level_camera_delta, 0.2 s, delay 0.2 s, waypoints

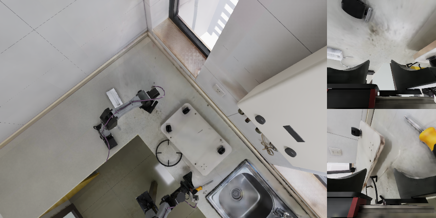R 193 1414 -254, 78 35 52, 0 83 -56, 87. L -128 1382 221, 4 100 -4, 86 -6 -51, 71. Camera 1491, 0 99 16, 100 0 0

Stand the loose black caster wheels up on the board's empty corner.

R500500500501500501500 L510500550493456498501
